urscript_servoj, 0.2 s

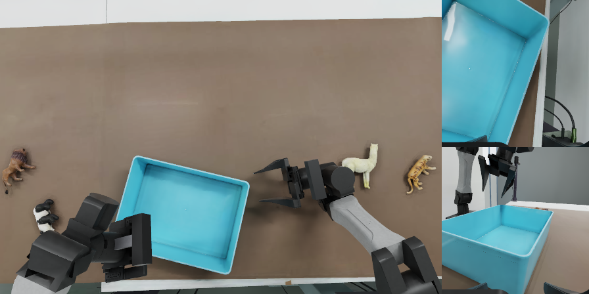R joints 19 139 78 71 -81 7, 410 -93 74, -17 98 3, 98 17 5, 74. L joints -25 106 100 -85 31 54, 263 227 167, -21 -47 -86, -95 -12 29, 73. Camera 409 8 865, 14 1 -99, -2 -100 -1
servoj([0.3234, 2.4202, 1.3538, 1.2423, -1.4207, 0.1226]) # right
rq_move(1) # right
servoj([-0.4292, 1.8431, 1.7539, -1.4802, 0.5329, 0.9499]) # left
rq_move(4) # left

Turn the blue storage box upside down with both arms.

servoj([0.3273, 2.4459, 1.3575, 1.2114, -1.4185, 0.1111]) # right
servoj([-0.2984, 1.7679, 1.6430, -1.4667, 0.7043, 1.1764]) # left
rq_move(5) # left
